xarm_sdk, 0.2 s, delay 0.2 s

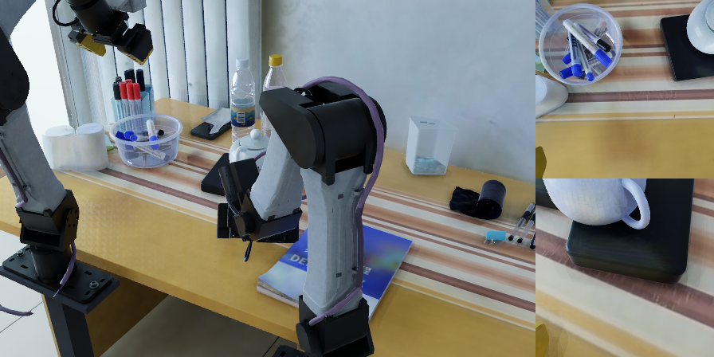R 268 2 32, 75 32 -58, 41 -91 2, 94. L 276 301 315, 50 0 -86, -2 -100 -2, 94. Camera -480 -401 639, 76 39 -51, 46 -89 1
right.set_servo_cartesian([267.8, 1.7, 32.4, 178.4, -54.7, 25.3])
right.set_gripper_position(850)
left.set_servo_cartesian([275.9, 301.1, 314.9, -179.0, -30.2, -1.6])
left.set_gripper_position(850)

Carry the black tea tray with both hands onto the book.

right.set_servo_cartesian([305.3, 18.5, 19.0, 179.4, -56.8, 24.5])
